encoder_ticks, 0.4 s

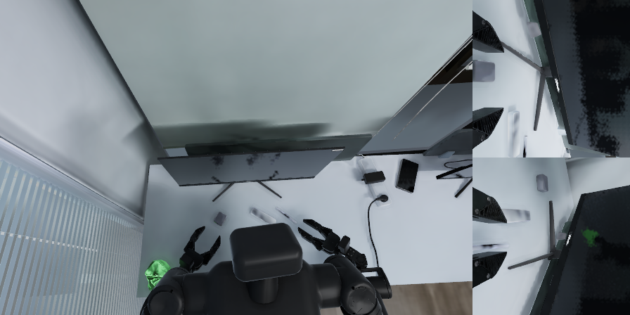R joints 56 -23 -18 -111 -18 -24 49, 223 -239 105, 63 71 -30, 75 -66 0, 38. L joints 67 28 1 -125 7 -21 -13, 207 156 126, 80 -53 -27, -55 -83 0, 72. Camera 33 53 1251, 42 -1 -91, -5 -100 -1
2689,1781,1844,787,1840,1777,2606,38,2809,2364,2062,622,2128,1804,1900,72

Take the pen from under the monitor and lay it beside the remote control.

2754,1781,1805,738,1819,1777,2612,38,2809,2364,2062,622,2128,1804,1900,73
